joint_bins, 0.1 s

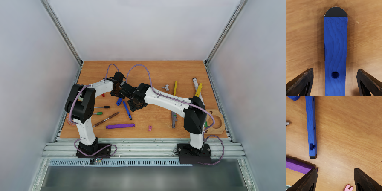R joints 59 112 98 -63 9 33, 241 44 136, 23 11 -97, 41 -91 0, 46. L joints -19 112 71 -34 -1 -2, 385 170 27, 25 -7 -96, -30 -95 -1, 56. Camera -107 4 858, 51 0 -86, 0 -100 0

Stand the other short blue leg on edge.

128 128 128 128 128 128 126 128 128 128 128 128 128 156
